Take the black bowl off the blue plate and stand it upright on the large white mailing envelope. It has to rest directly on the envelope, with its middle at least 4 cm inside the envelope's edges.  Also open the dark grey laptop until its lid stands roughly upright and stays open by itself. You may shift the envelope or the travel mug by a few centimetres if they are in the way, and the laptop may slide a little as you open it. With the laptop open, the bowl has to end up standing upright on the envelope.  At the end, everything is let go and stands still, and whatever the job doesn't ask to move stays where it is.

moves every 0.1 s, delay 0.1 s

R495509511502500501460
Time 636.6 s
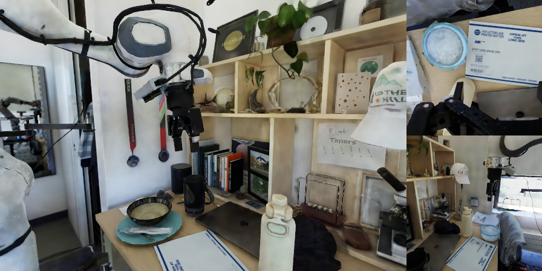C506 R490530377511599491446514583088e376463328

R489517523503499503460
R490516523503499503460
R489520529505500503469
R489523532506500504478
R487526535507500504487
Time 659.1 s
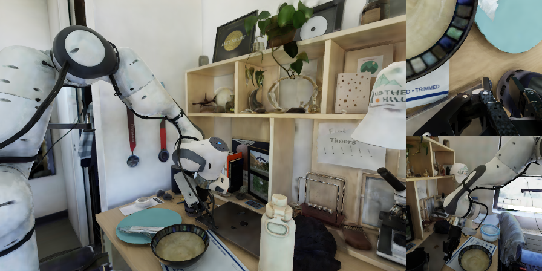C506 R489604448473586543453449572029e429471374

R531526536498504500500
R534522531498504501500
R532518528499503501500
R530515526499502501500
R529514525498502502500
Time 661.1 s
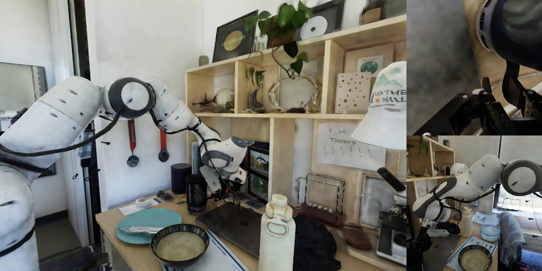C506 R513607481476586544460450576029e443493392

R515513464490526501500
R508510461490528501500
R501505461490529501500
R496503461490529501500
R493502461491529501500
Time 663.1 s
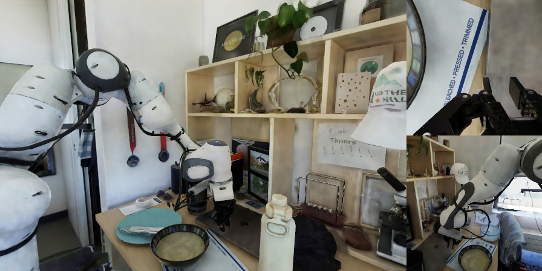C506 R520615432509598515569483571029e428480390

R503517499497504497500
R503516502498503497500
R503515503498502497500
R502515504499502498500
R503515505499502498500
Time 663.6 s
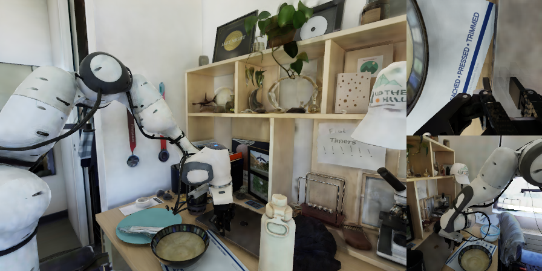C506 R520619430510599513570484570029e428482392

R503514505499502498500
R504514505499502497500
R505513505500502497500
R505513505500502498500
R505513504
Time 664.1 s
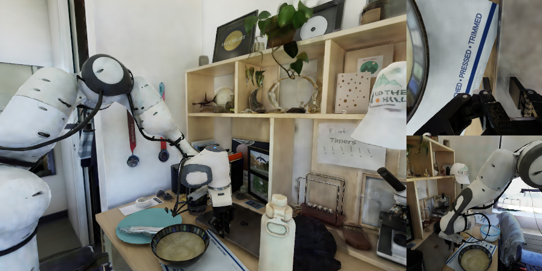C506 R520621430510599512570484570029e429483392

R505512504
R506512504
R506511505
R506510505
R507510506
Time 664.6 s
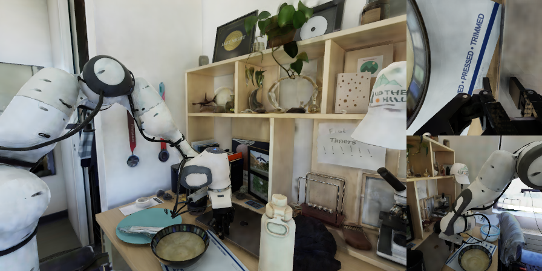C506 R519622430510599512571484569029e429483393

R507509506
R506508505
R505507503
R500500500500500500500
hold
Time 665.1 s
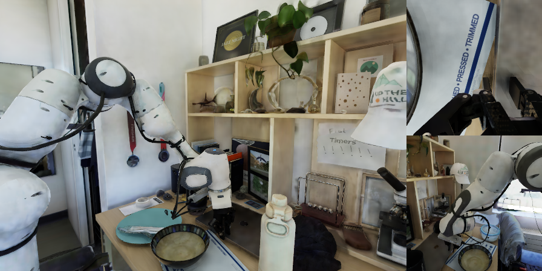C506 R520623431511599513571483568029e429484394

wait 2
R501502499
R504504500499500499500
R505504501
R506504502
R506504503
R506503503
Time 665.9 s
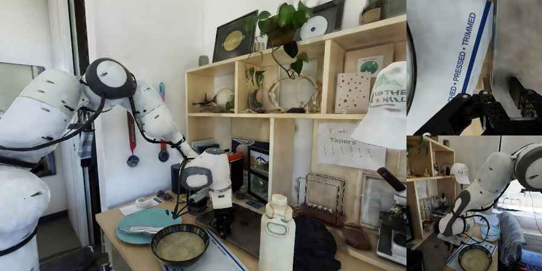C506 R522623432512598513571482569029e430485394

R505503503
R505503503
R505503503
R505503504
R507503505
R508503506
R509503508
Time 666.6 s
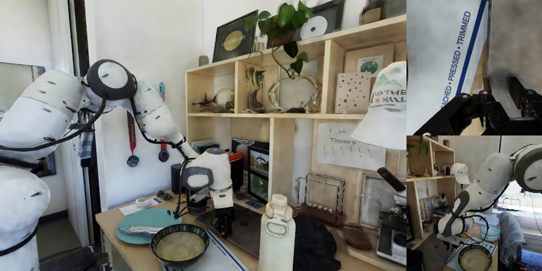C506 R522623432512598513570482569030e430485394

R510503509
R511504510
R513504511
R516504514
R520504518500500498500
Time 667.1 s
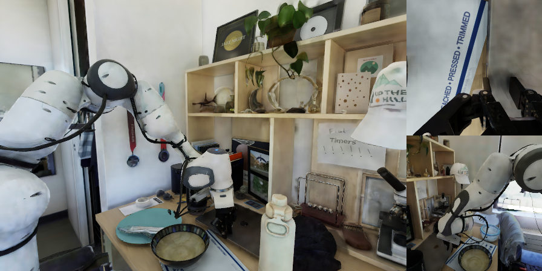C506 R523623432511598513571483569030e430485394

R523504521
R527504525500500497500
R531498528502500495500
R534492531503500492500
R535484532503500492500
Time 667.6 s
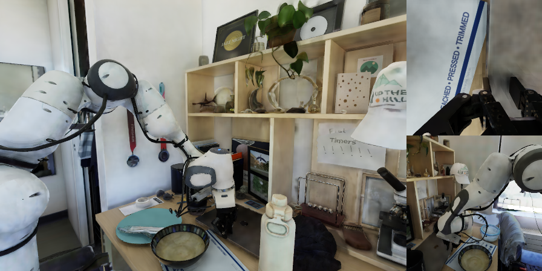C506 R523622433510599514571483568030e431486394

R534477530503500492500
R532469528502501493500
R530461526502501493500
R530453527503501493500
R530446527503501493500
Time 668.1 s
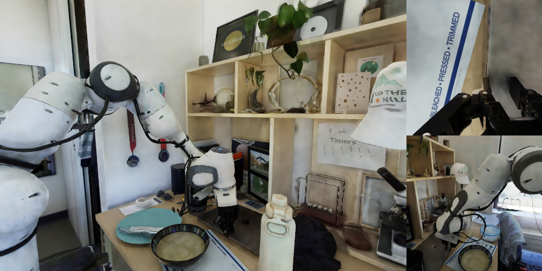C506 R525622434510599513571484569030e432486395

R529441527504501493500
R529436527504501492500
R529441527505501492500
R529441528505501492500
R530442528505501492500
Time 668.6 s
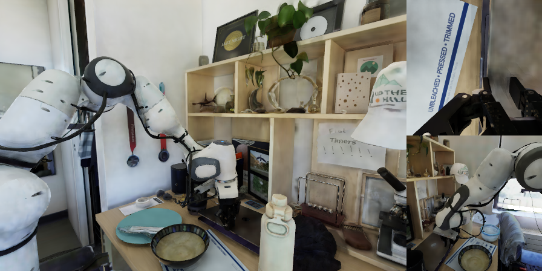C506 R526615435509599512571485569030e430484393

R529447527504500491500
R528453527504500491500
R528459526504501491500
R527464525504501492500
R527466525504501492500
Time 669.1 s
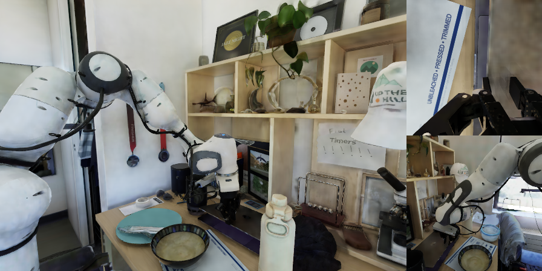C506 R526610436509599513571484569030e429482391

R527466525504501492500
R527466525504501492500
R527466525504501492500
R517472517505501490510
R508478508506501489510
R502484502509501486519
R494492495511501485511
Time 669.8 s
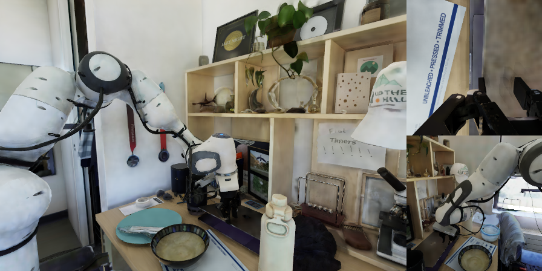C506 R527609436513598515570480568040e429481391

R491498493513500484514
R486505489514499486505
R488506491513499487500
R494502493510498489500
R497498496508498491500
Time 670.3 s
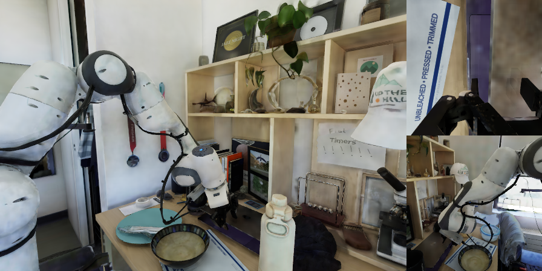C506 R526614436532590530566456561055e433480386

R504494503507498492500
R511492509507498491500
R514490512505498492500
R514490514503498494500
R512487512502498495500
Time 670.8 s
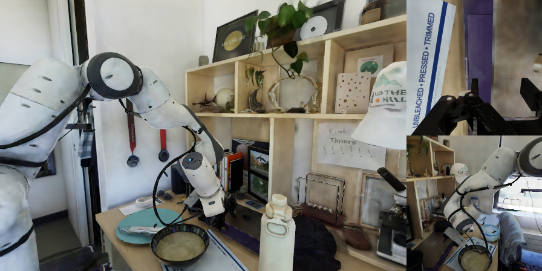C506 R527612436539583539562445556055e438480380

R509484509501498496500
R507478507501498496500
R505473505502499496500
R508465508502499495500
R510456510503499494500
R515442515504499493500
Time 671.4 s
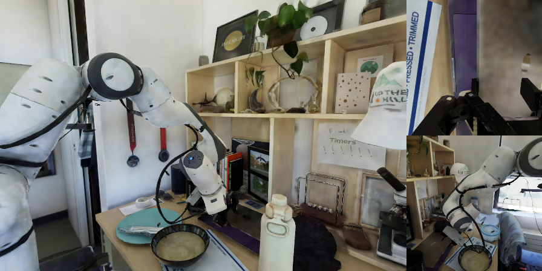C506 R529610438541582540560443556055e438480380

R520430519505499493500
R525424523507499492500
R522435521507499493500
R525437523508499493500
R527442526507499494493
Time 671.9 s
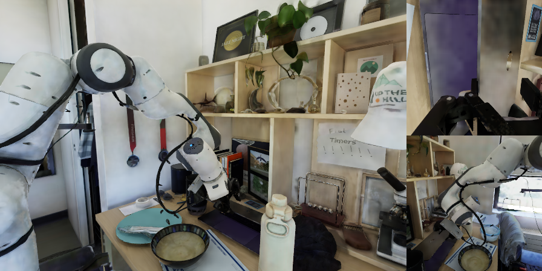C506 R532596441545579542557439555056e435476377

R529444528507499494493
R532446532507499494490
R533448534507499494495
R535453536507499494492
R535458537507499495495
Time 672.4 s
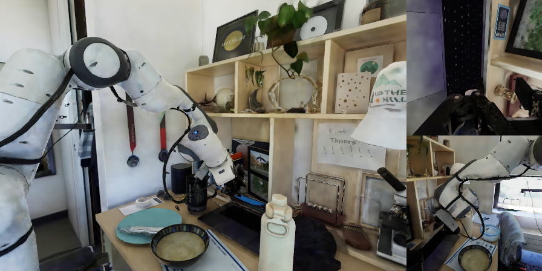C506 R540582447549574546553433552043e433474375

R535464538506499496494
R536469539505500496500
R538473541504500496500
R539475543504500496500
R541479545504500497500
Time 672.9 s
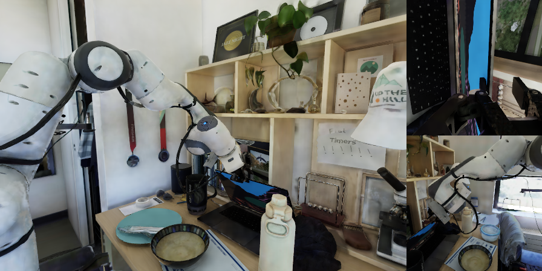C506 R551571458552569550550428548037e435477378

R542482546503500497500
R540487544503499497500
R537490542502499497500
R532494537502499497500
R527497533
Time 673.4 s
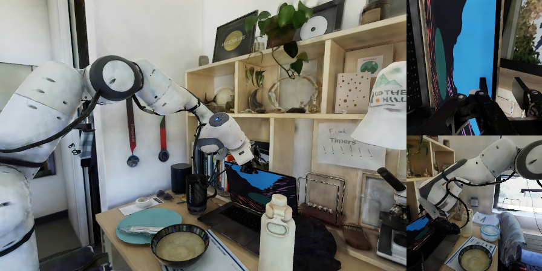C506 R562566468554566552548425546037e438483384

R521499528
R516500523
R508498515
R500495509
R490489499
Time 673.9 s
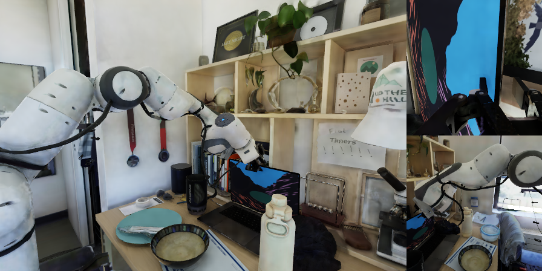C506 R567565473555565553547424545037e441487388

R481483491
R471474481500500500540
R460467472500499500540
R453465467499499500540
R448466465499498501539
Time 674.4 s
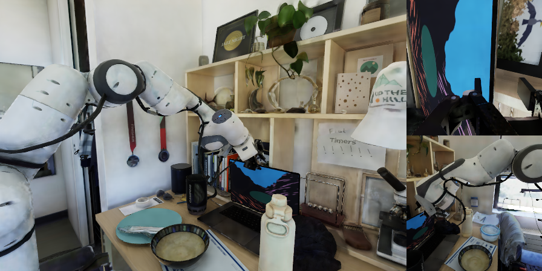C506 R564560469556564553547423543053e438483385

R457476472499498501530
R466486481499498501522
R475494489499498501513
R482499494
R486501496
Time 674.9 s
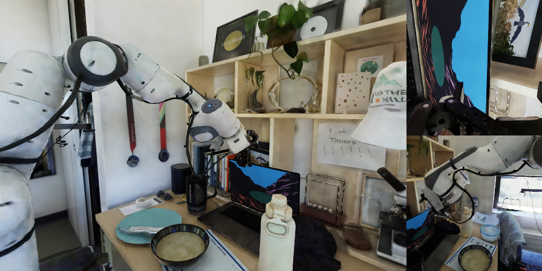C506 R556553462555564553547423544088e431474377

R490499497
R493497498
R497496499
R499497500
hold
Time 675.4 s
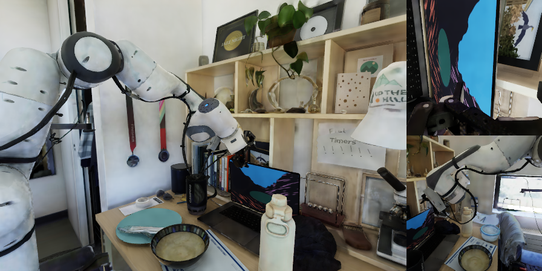C506 R553553461554565554547424545088e429472376

R501500502
R501501502
R501501502
R501501502
R502501501
R502501501
R502501500
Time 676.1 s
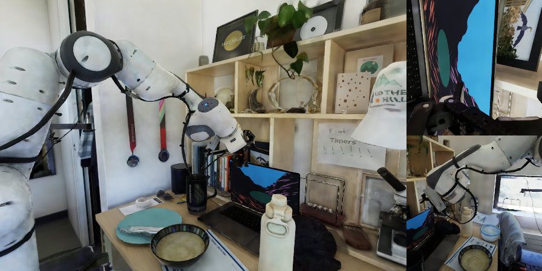C506 R552553461554564554546424545088e429472375

R502501500
R502501500
R502501500
R502501500
R502501500
R502501501
R502501501
R502500501
R502500501
R502499501
R502499502
R502499502
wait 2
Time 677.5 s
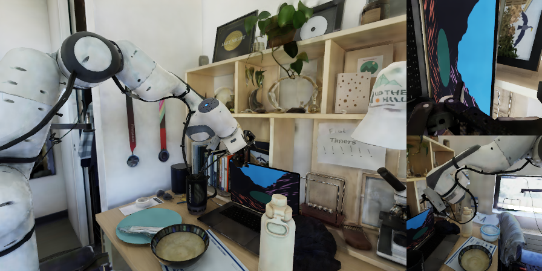C506 R553553461555564554546424545088e429472376

hold
hold
hold
hold
hold
